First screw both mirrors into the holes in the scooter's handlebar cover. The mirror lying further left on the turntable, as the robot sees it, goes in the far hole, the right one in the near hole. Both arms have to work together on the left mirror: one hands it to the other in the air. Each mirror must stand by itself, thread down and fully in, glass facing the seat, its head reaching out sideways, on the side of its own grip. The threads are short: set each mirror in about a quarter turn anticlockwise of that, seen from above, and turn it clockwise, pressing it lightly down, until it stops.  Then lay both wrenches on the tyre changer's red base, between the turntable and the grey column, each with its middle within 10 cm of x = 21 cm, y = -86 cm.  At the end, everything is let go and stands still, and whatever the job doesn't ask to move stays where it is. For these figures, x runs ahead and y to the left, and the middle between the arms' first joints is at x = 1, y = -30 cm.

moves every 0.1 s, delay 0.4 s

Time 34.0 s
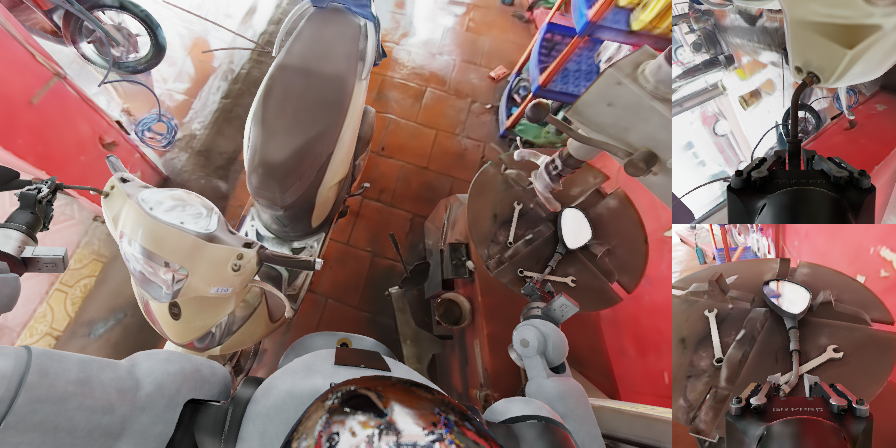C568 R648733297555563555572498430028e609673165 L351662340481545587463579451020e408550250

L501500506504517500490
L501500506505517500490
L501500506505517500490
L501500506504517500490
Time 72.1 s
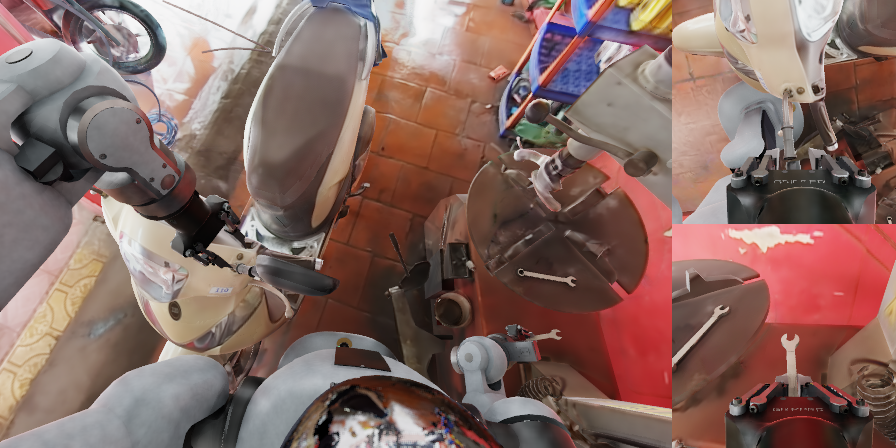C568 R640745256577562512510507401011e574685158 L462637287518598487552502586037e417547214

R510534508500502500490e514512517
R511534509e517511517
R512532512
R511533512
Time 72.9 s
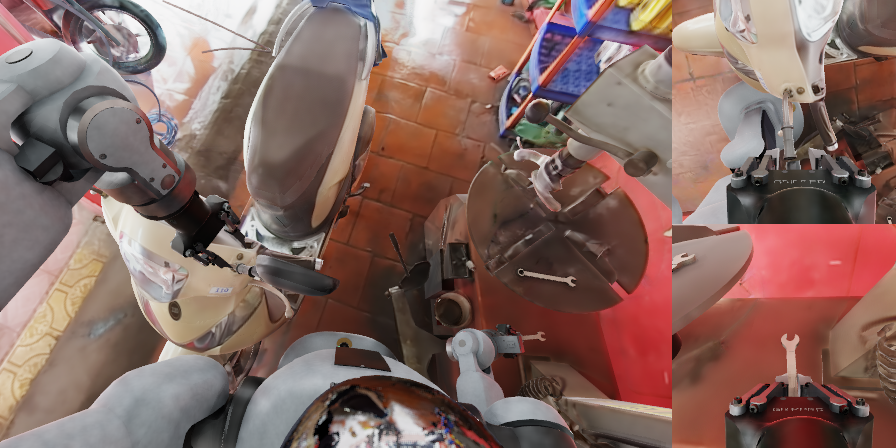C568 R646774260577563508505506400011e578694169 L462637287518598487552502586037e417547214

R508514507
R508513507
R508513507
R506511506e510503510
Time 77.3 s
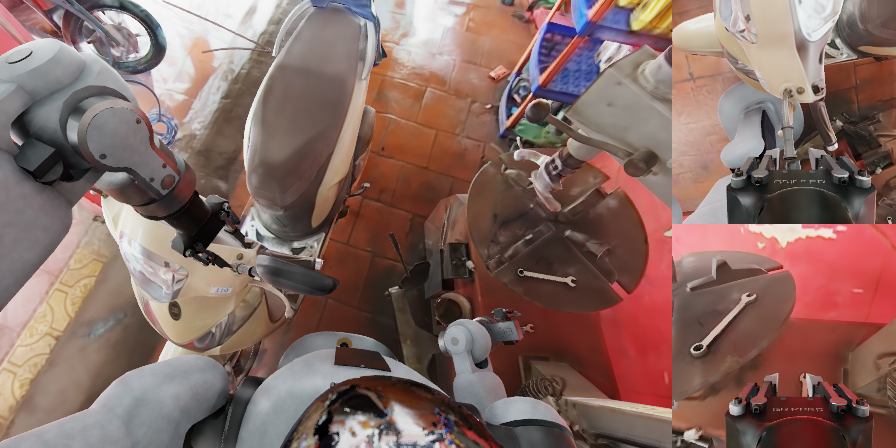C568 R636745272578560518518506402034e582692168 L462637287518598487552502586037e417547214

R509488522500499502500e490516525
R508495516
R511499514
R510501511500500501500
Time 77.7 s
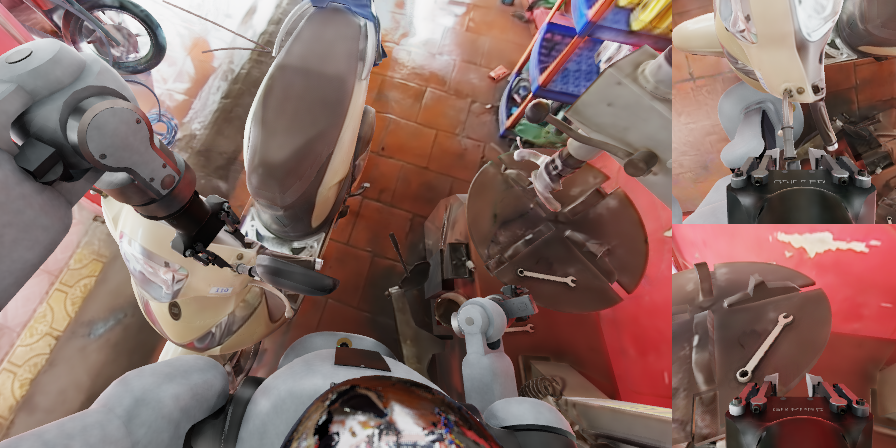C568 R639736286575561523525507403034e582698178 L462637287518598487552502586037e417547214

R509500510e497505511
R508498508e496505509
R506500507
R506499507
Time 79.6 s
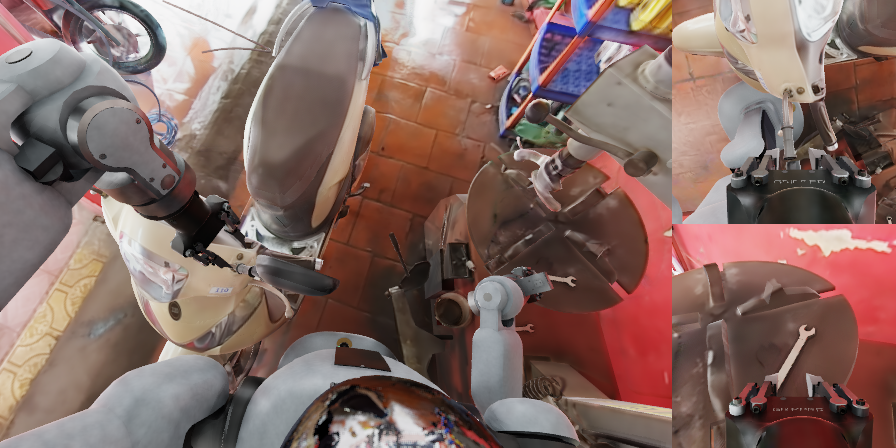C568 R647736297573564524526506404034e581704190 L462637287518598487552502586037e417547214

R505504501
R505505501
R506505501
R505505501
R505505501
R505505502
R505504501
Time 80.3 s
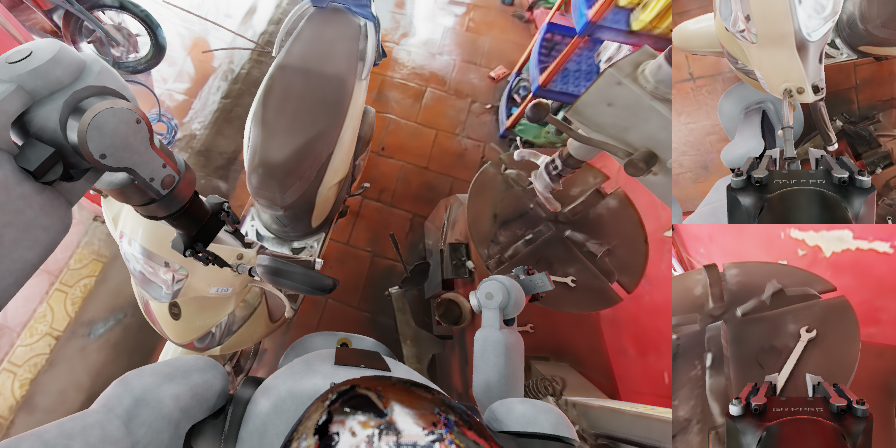C568 R649737298573564524526506404034e582704191 L462637287518598487552502586037e417547214

R505505501
R505505501
R505505501
R505505501500500501500
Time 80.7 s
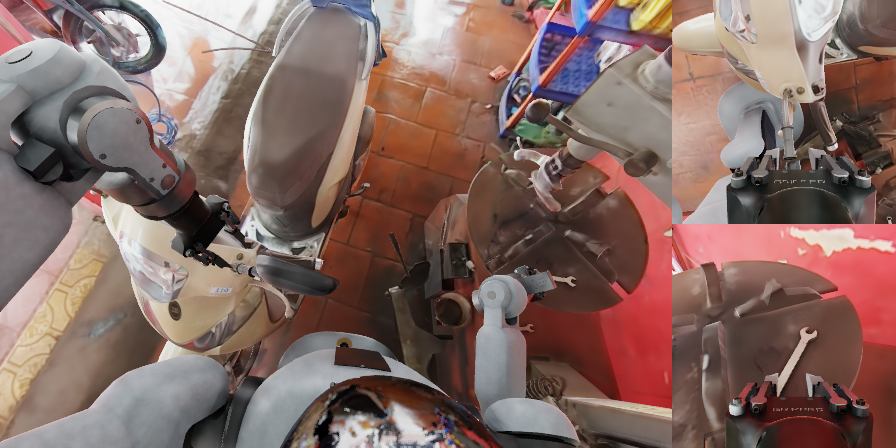C568 R651738298573564524526506404034e583704191 L462637287518598487552502586037e417547214

R505505501
R505504501
R504505502
R505506502
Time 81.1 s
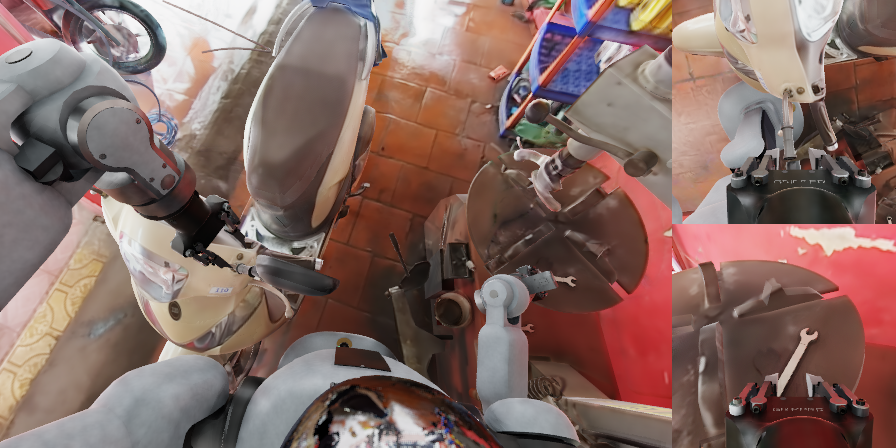C568 R653740299573564524526506404034e583704191 L462637287518598487552502586037e417547214

R505505501
R505505501
R505506501
R504505501
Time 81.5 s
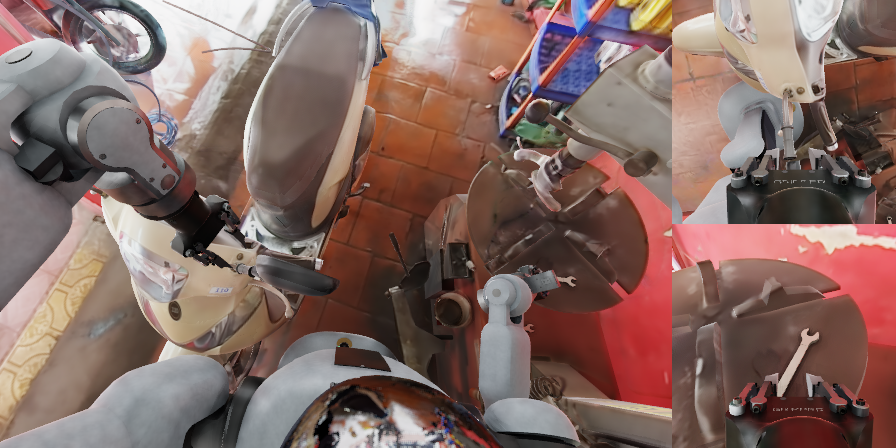C568 R655741299573564524526506404034e584704192 L462637287518598487552502586037e417547214

R504505501
R504505502
R504505501
R504505501
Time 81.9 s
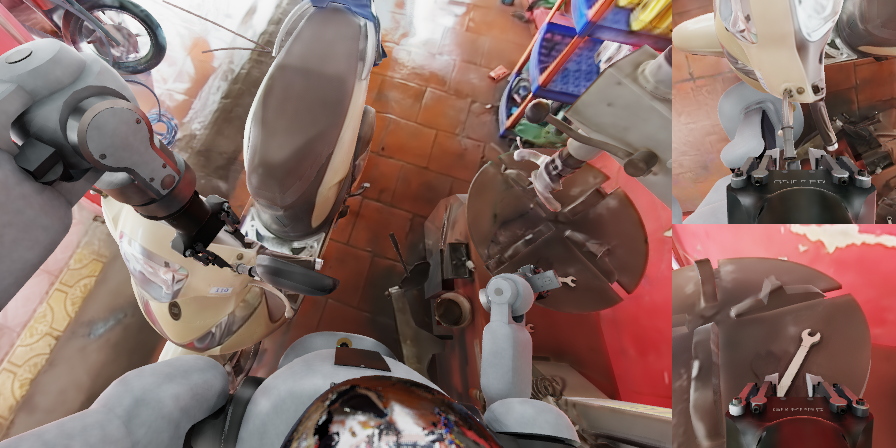C568 R657743300573564524526506404034e585704193 L462637287518598487552502586037e417547214

R504505501
R504504501
R504504501
R503505501
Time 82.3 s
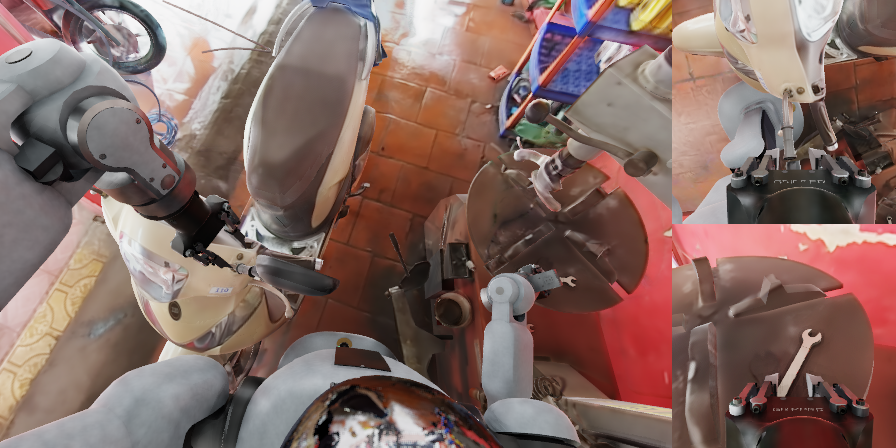C568 R658745300573564524526506404034e586704193 L462637287518598487552502586037e417547214

R501505500500500501466
R500506499500500501466
R500500500500500500476
R500500500500500500489
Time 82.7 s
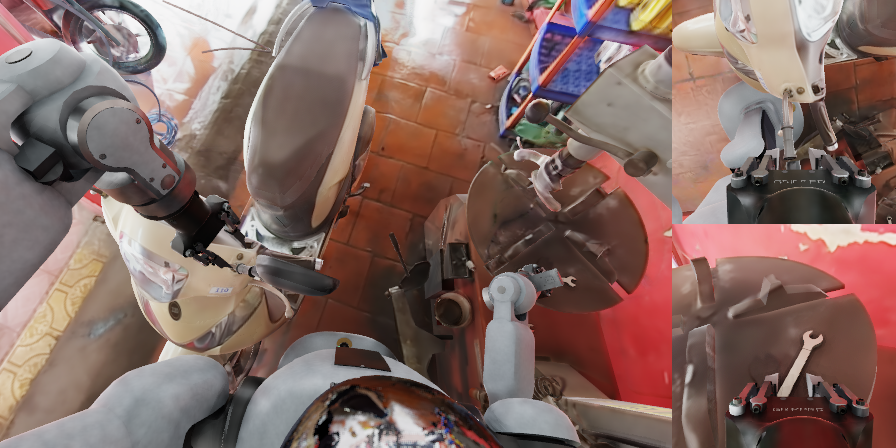C568 R660745301573564524526507404034e587704194 L462637287518598487552502586037e417547214

R500500500500500500489
R499501501500500500489
R499501500
hold
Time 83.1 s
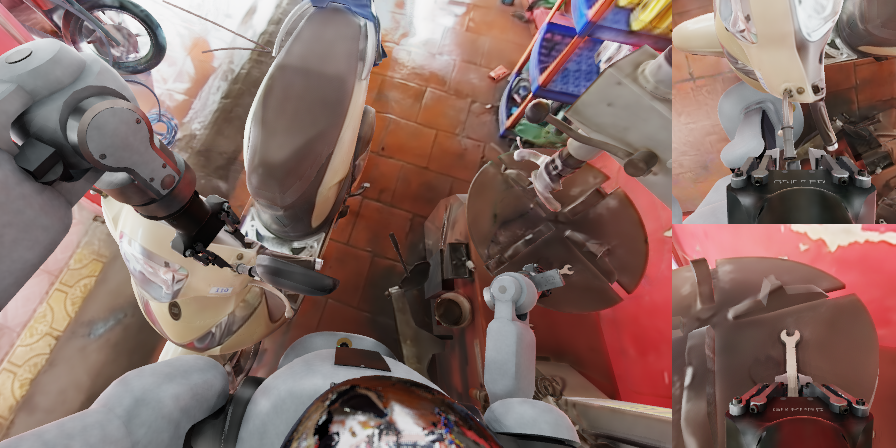C568 R661746301573564524526507404012e587704194 L462637287518598487552502586037e417547214

R500492500
R500484500
R498474487501503498490
R497469472501506496490
R494480464501507495490
R494490464502508495490
R493498462501508496490e474497477
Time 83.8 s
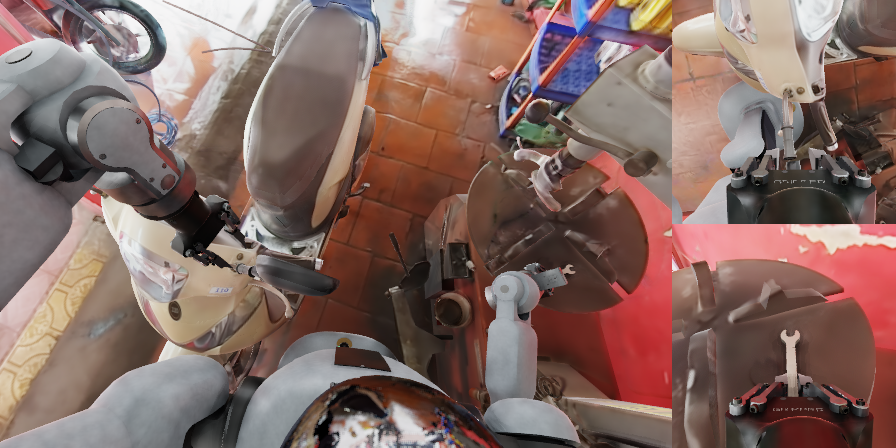C568 R661740299574563523524507403012e586704192 L462637287518598487552502586037e417547214

R493499463500507496490e474496478
R493500462500508496490
R493500462500508496490
R491511466500508498490
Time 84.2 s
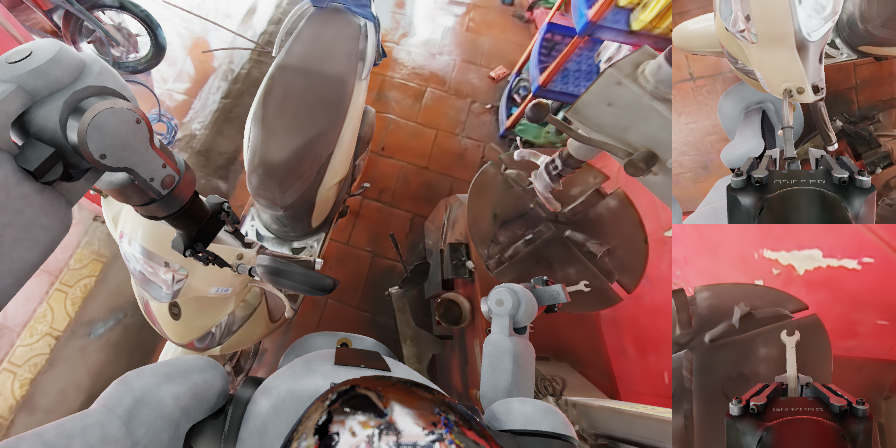C568 R659734287580558517515507401012e581702186 L462637287518598487552502586037e417547214

R490521469499509500490
R491525474499508502490
R493530482499504503490e497495492
R494534488e504493490
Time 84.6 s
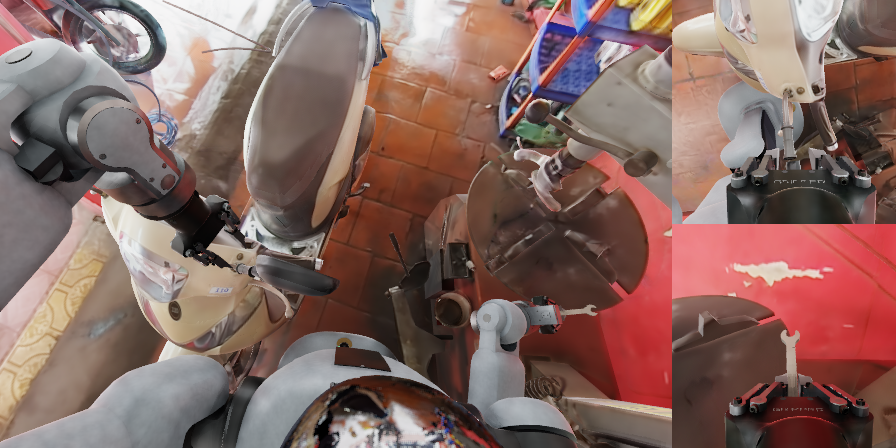C568 R657734270585552507503507400012e572700178 L462637287518598487552502586037e417547214

R495538490499499503490
R496524493
R498523492499499502490
R497530493500498502490e511493491
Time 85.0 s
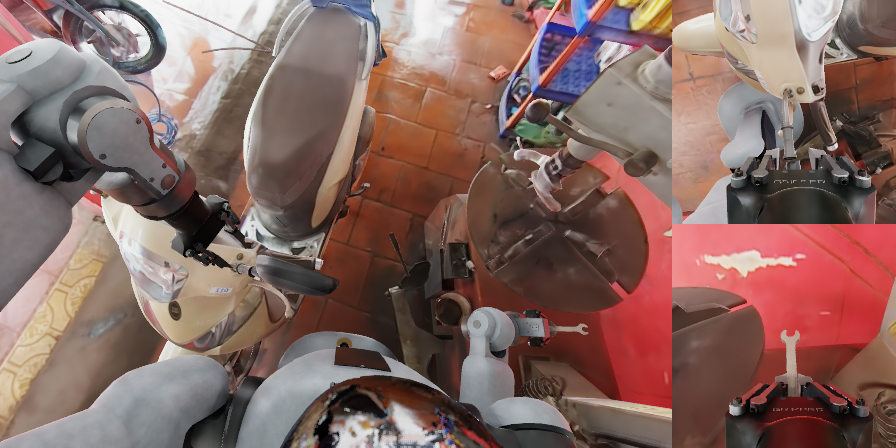C568 R655743263584554500496507400012e569699175 L462637287518598487552502586037e417547214

R495539488499498503490e514491490
R498524492
R498524493499499502490
R497530493501498503490
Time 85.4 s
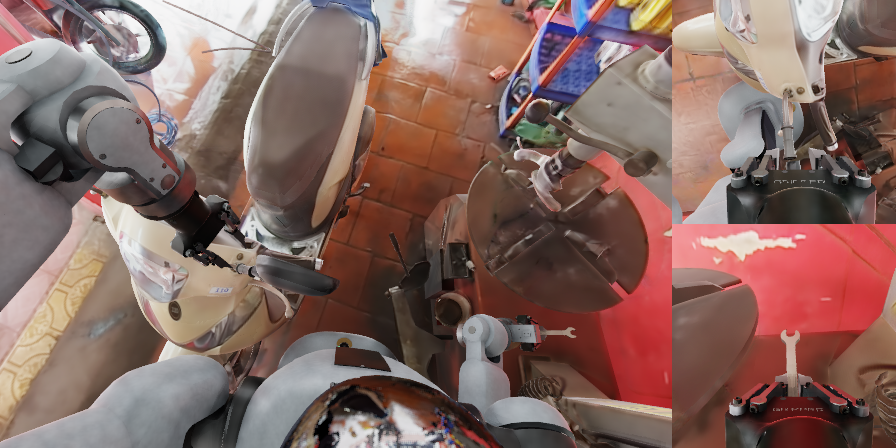C568 R653756261582557502498507400012e570697172 L462637287518598487552502586037e417547214

R496538489500498503490e515494495
R496539488499498503490e519494496
R498537491499497503490
R497534491499498503490
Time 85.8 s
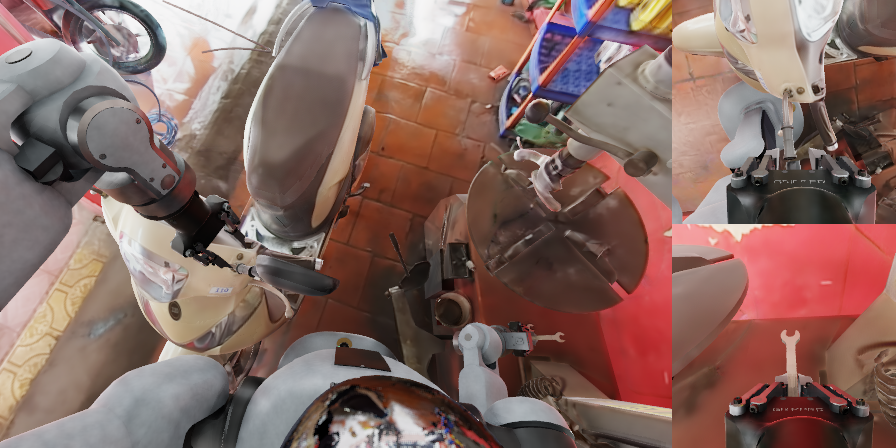C568 R652767259580559505501508400012e574695170 L462637287518598487552502586037e417547214

R498524492
R499520496500499501490e511500503
R500519500e514500505
R503517500
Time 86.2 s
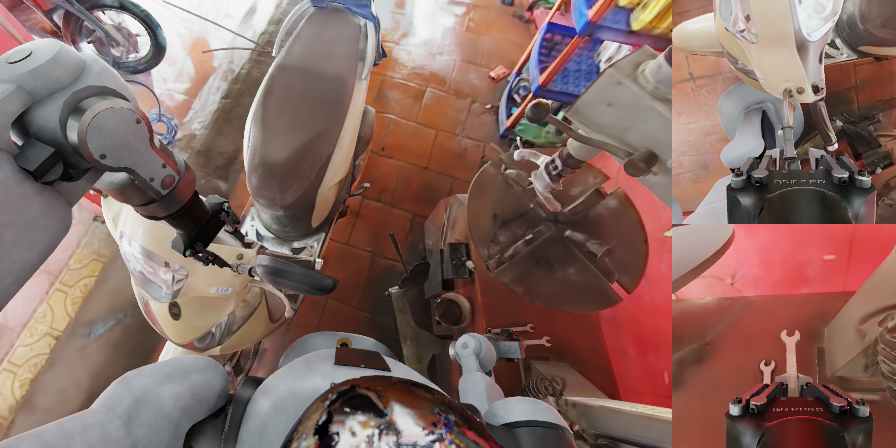C568 R651781255578563507503507400012e578694169 L462637287518598487552502586037e417547214

R502514500499499501490
R501512499
R501509500
R500506500
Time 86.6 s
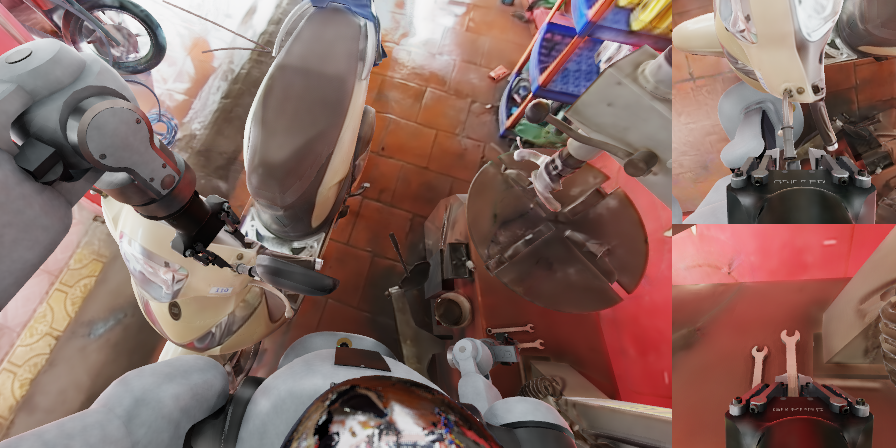C568 R651788254577563508504508400012e580694170 L462637287518598487552502586037e417547214

R500506501e508499502
R500507501e510500504
R503506502
R502506502
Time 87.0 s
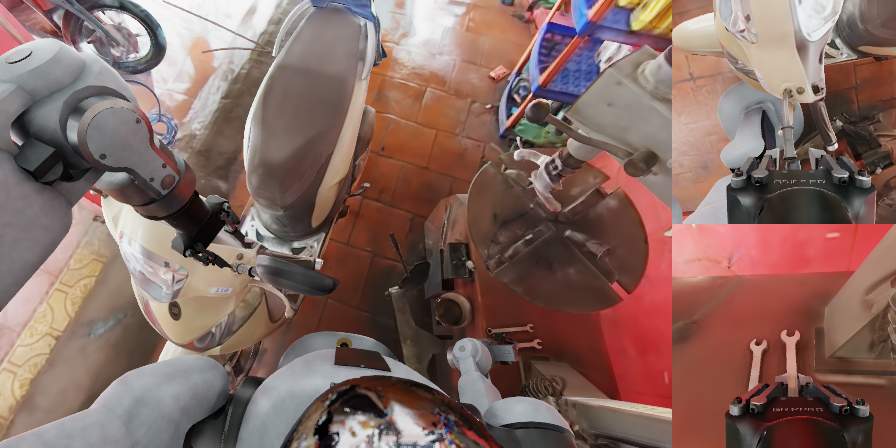C568 R652792254577564508505507400012e581695172 L462637287518598487552502586037e417547214

R501504501
hold
hold
hold
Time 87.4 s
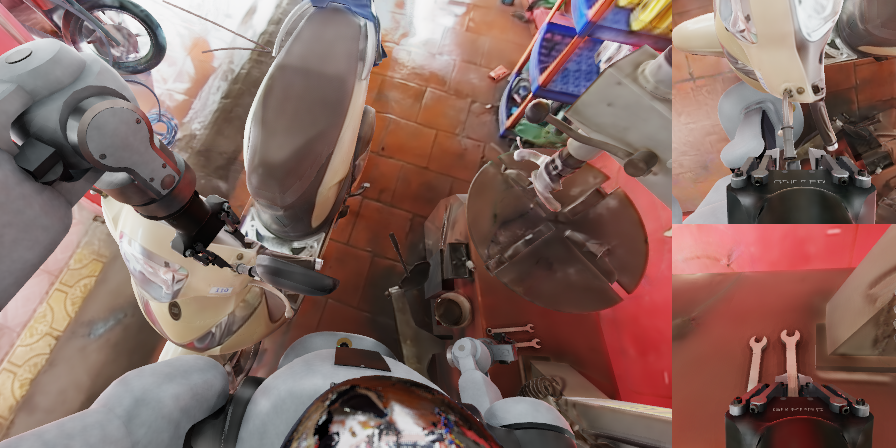C568 R652794255576564508505507400012e584695173 L462637287518598487552502586037e417547214

hold
R499500500501500500521
R500500500501500500521
R499500499500500500517
R499500499500500500505
hold
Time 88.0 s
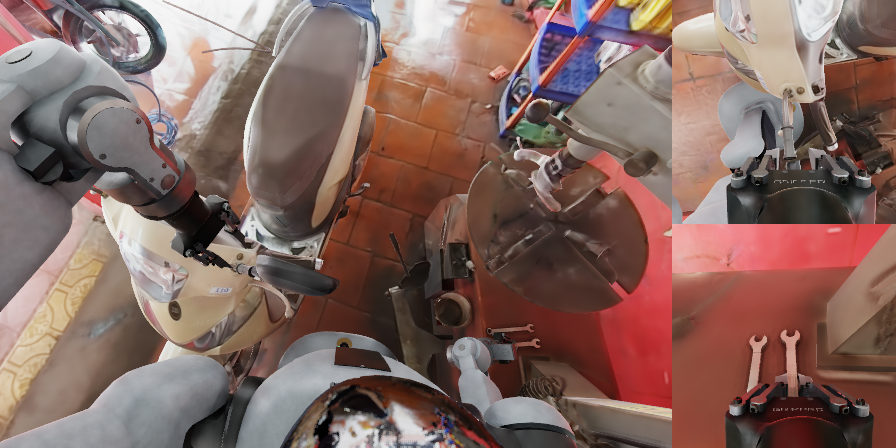C568 R653795255577564508505507400013e584695174 L462637287518598487552502586037e417547214

hold
hold
R494496500
R489491499
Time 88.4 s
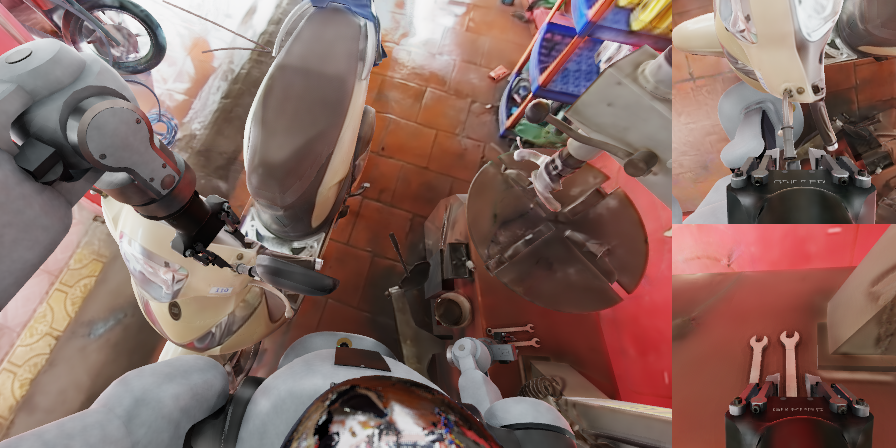C568 R653795255577564508505507400031e584695174 L462637287518598487552502586037e417547214

R476481498
R467473497
R462471498
R462470498e495489484
R477482499e500493491
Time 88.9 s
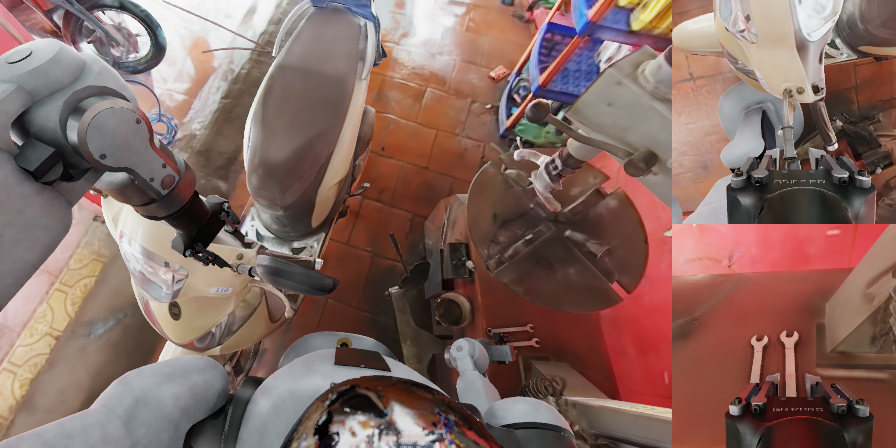C568 R650792254577563508505507400031e583694172 L462637287518598487552502586037e417547214

R491494502
R501499501
hold
hold
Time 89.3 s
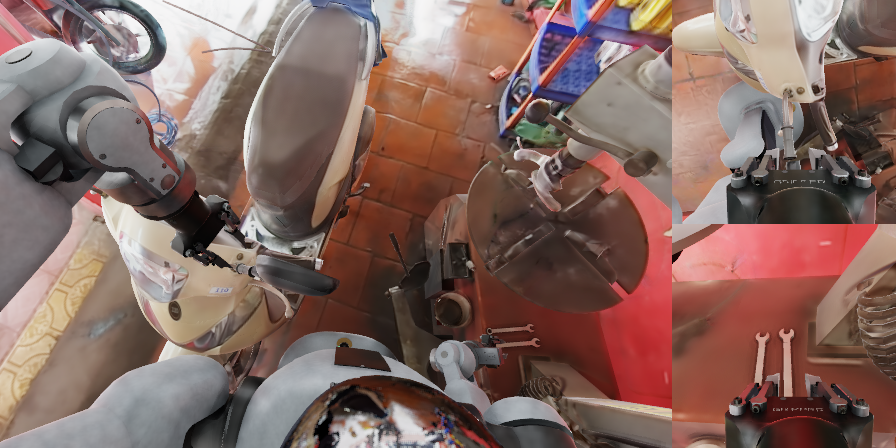C568 R635781253576564509505508400031e579691166 L462637287518598487552502586037e417547214

hold
hold
hold
hold
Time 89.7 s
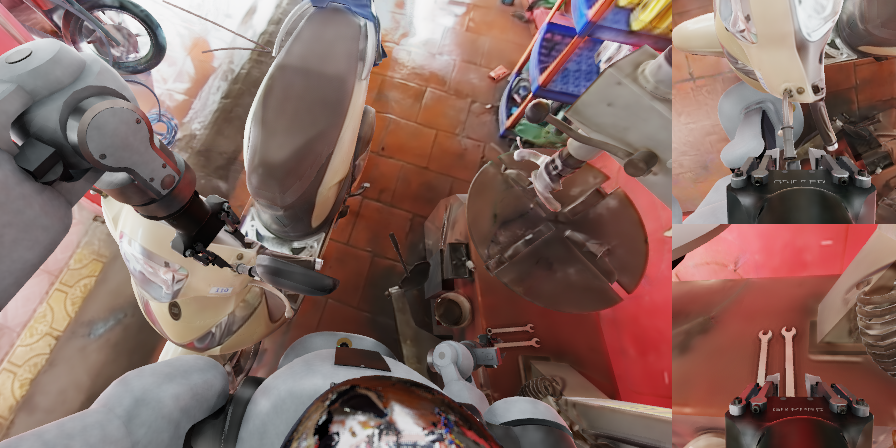C568 R635780253576564509505508400031e580690165 L462637287518598487552502586037e417547214

hold
hold
hold
hold
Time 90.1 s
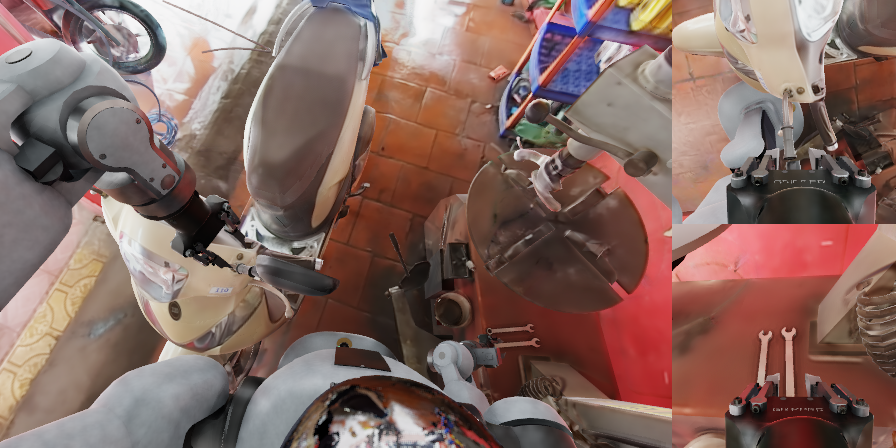C568 R635780253576564509505508400031e580690165 L462637287518598487552502586037e417547214

hold
hold
hold
hold
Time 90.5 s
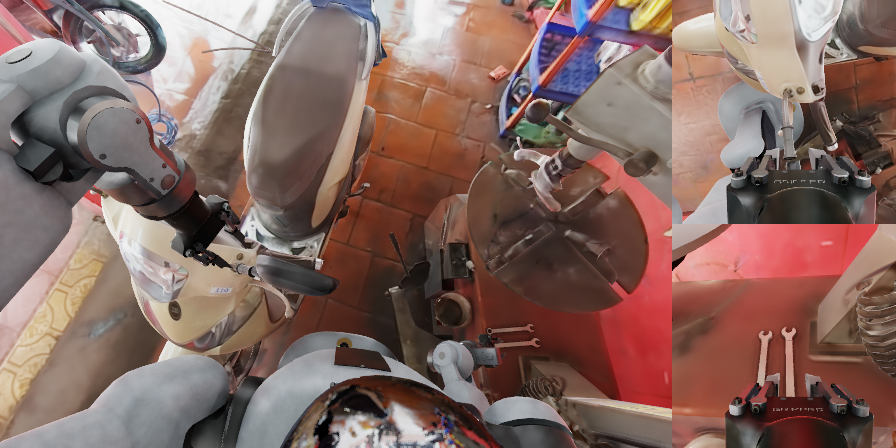C568 R635780253576564509505508400031e580690165 L462637287518598487552502586037e417547214

done
